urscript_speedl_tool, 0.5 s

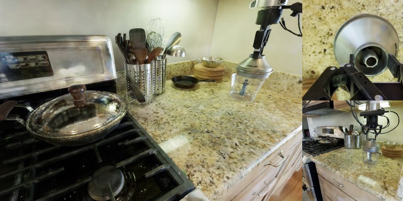R 444 118 639, 3 100 0, -69 2 -72, 57. Camera 323, 0 46 89, 100 1 0

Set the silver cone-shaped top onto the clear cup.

speedl(in_tool([0.001, 0.002, 0.000, 0.01, 0.00, 0.00]), a=5)
rq_move(207)
